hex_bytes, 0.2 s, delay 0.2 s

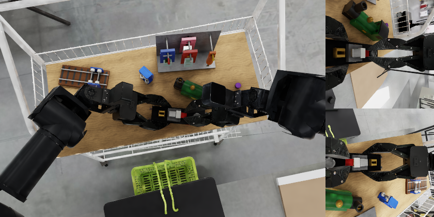R 72 871 188, -64 77 4, 8 1 100, 15. L 16 899 194, 86 50 -8, -9 -1 -100, 48. Camera 979, 0 97 23, 100 0 0

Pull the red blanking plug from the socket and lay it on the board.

7C18087C77FC8077F8FFF807804807800800800F21
